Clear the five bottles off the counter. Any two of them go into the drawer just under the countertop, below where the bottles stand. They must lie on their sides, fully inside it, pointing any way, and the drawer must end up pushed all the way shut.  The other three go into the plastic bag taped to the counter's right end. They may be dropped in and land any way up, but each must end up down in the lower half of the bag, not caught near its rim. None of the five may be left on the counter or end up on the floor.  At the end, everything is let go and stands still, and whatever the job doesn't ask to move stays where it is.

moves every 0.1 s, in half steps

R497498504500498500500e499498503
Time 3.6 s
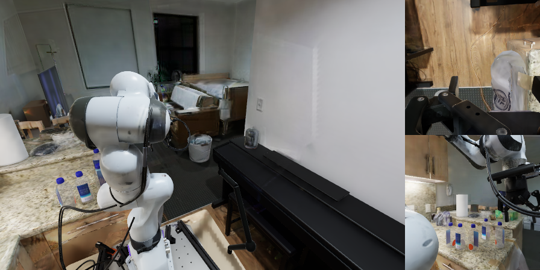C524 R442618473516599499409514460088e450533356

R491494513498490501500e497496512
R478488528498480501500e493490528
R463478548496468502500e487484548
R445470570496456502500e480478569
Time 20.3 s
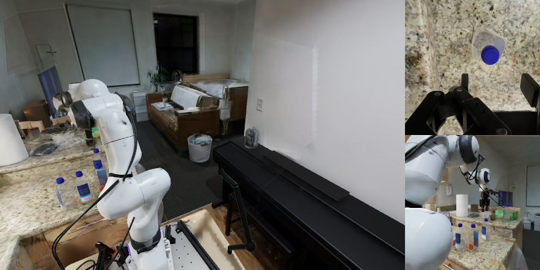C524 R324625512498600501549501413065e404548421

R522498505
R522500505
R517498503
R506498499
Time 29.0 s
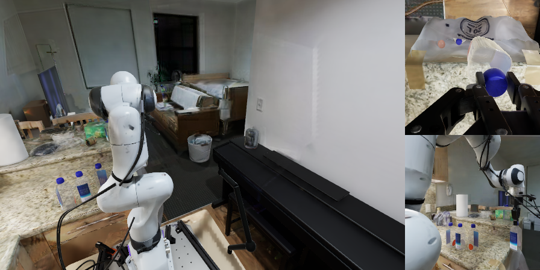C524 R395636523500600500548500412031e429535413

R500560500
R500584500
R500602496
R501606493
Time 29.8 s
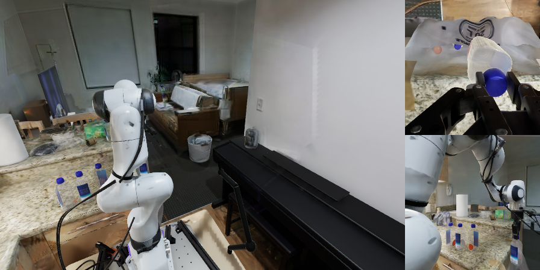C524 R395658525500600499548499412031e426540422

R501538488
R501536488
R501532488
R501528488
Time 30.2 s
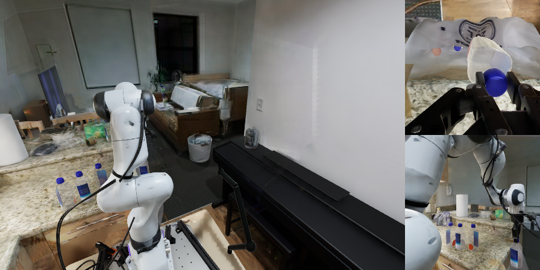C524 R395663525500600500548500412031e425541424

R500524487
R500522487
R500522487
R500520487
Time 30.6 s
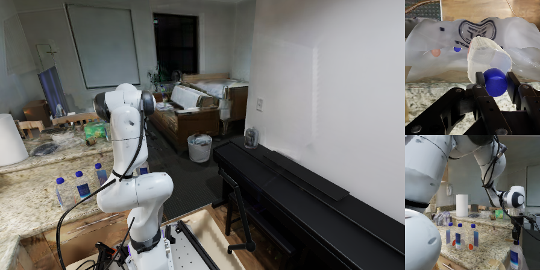C524 R395667525500600500548500412031e425543426

R500514487500500500534
R499510487500500500534
R499504487500500500534
R499502489501500502526
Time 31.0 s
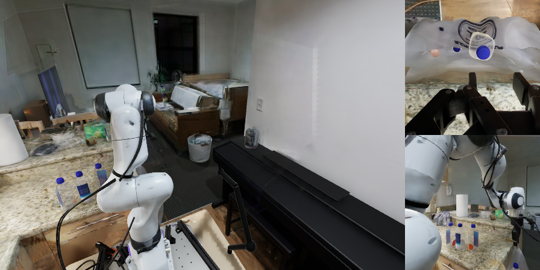C524 R395668525500600499548499412053e424543426

R501502488501500502517
R501502488501500502508
R503502488
R501500488
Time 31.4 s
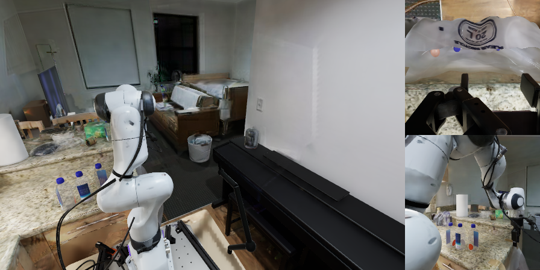C524 R395669524500600500548500412066e424543426

R502496490
R501492493
R500492496
R501492497
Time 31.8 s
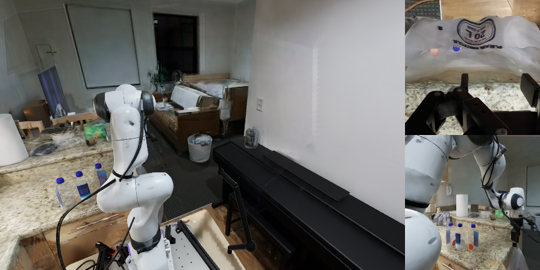C524 R395669523500600500548500412066e424542425

R499496498
hold
hold
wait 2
R482488491e497496493
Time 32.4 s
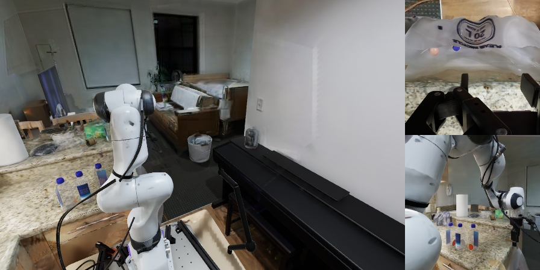C524 R395668523500600500548500412066e424542424

R438452463e494480463
R379400416e491460420
R328348355e498440373
R362368371e503448388
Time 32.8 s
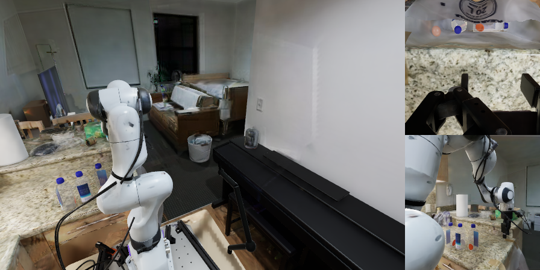C524 R377657513498600500550501413066e423538416

R365350331e523444365
R388350305498506496500e544450358
R400350282497506495500e562456356
R438390335500506496500e554470393
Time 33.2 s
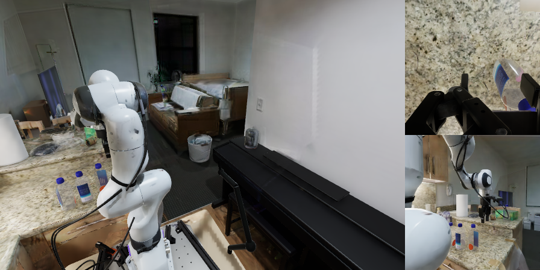C524 R356635486498600499551500414066e427531398

R462408354503506496500e559480408
R491440400502508495500e548488438
R506468442500508496500e529494464
R510486473500508496500
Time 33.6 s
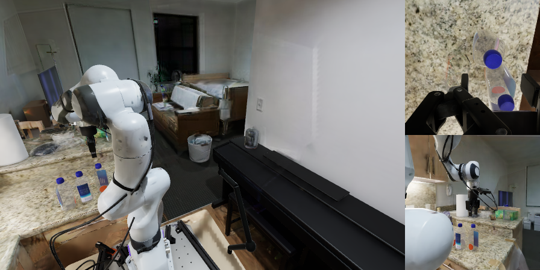C524 R351625470497600500550501414066e434529387

R513496494499506494500
R512500501499506494500
R510500502499506494500
R509498505500506496500
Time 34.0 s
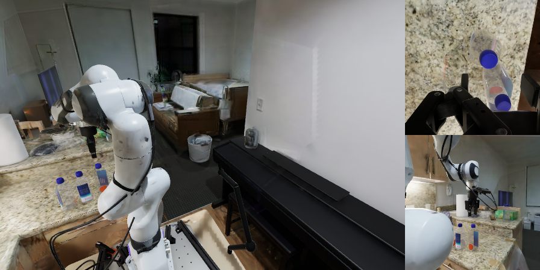C524 R352625469498600499549500413066e434529386

R507498506502504495500
R506498508
R503496507
R500496504
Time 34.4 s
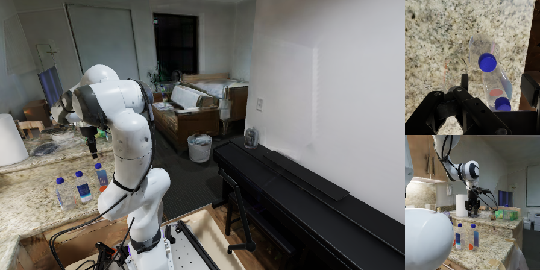C524 R353625469500600500548500412066e434529386

R497496504
R495496504
R496498502
R496500502
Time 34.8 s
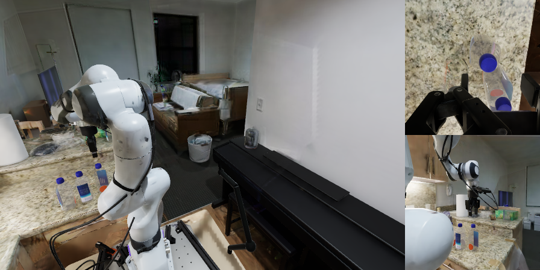C524 R353624470500600500548500412066e434529386

R496502500
R498504501
R498504501
hold
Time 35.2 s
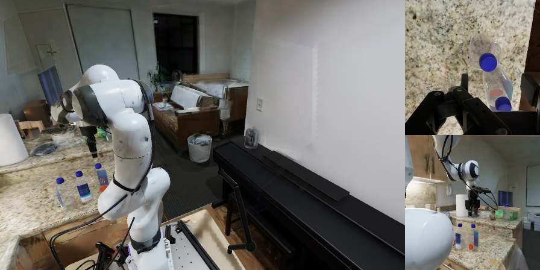C524 R353624470500600500548500412066e434529387

hold
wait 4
R500518500
R502536499
R501554497
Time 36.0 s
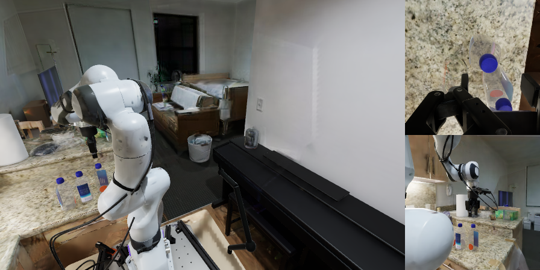C524 R352626470501600500548499412066e433529387

R501568497
R501572497
R503572496
R503570496
